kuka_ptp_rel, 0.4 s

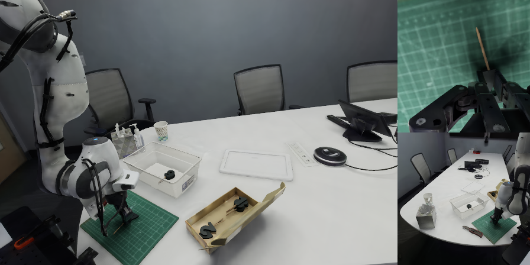R joints 6 46 -5 -144 -13 192 27, 385 34 21, 0 0 -100, 21 98 1, 17. Camera 125 -531 631, 72 52 -46, 55 -83 -9

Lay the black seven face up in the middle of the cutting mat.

PTP_REL {A1 0.06, A2 -0.04, A3 0.02, A4 -0.10, A5 0.15, A6 0.05, A7 -0.14}
GRIP(5.8)
